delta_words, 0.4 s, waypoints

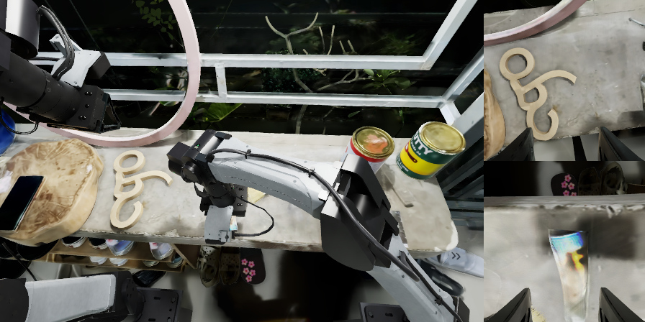R -50 574 236, 10 99 -2, -99 10 8, 47. L -270 320 313, 8 90 42, 98 0 -19, 46. Camera 629, -3 83 56, 100 4 0

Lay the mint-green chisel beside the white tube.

R right 33 up 65 near 5 tipaway 1 cw 12 tipleft 4 open 1 L right 38 down 22 away 12 tipnear 3 cw 15 tipleft 1 close 1
